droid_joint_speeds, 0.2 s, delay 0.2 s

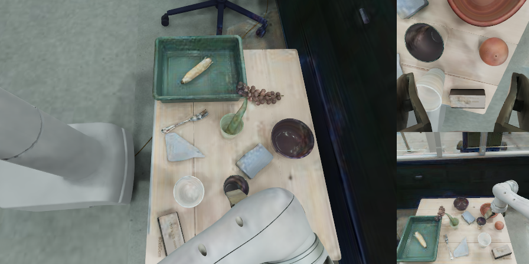R joints -25 50 53 67 -35 82 -166, 560 -260 180, -4 6 -100, 17 -98 -7, 119. Camera 462 -219 749, 2 33 -95, 100 -7 0

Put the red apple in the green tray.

[0.01, 0.04, -0.22, 0.03, -0.04, -0.21, -0.20, 0.27]
